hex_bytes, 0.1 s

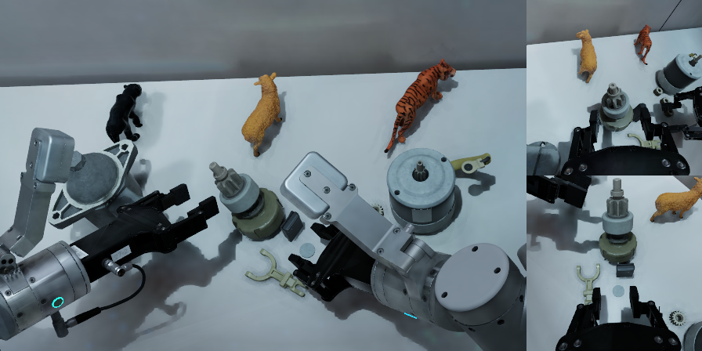R -100 682 270, -62 62 48, 61 0 79, 34. L -225 634 313, 67 43 61, 74 -40 -54, 49. Camera 735, -20 87 46, 98 22 0

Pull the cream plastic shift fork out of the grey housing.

81281D8107FD8028068337FB8018028008008004B8
